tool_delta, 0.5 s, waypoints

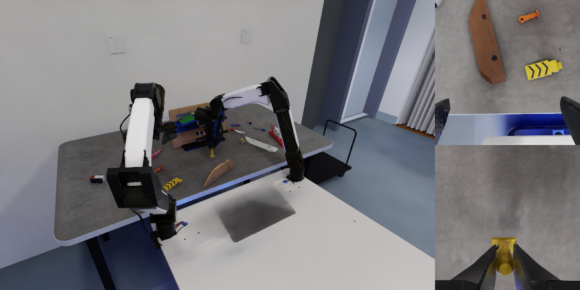R -29 589 1007, -10 97 22, 87 -2 49, 11. L -226 404 705, -25 87 43, 87 0 50, 88. Camera 666, 0 49 87, 100 0 0

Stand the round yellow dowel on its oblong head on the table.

R499500516498501501489 L500500500
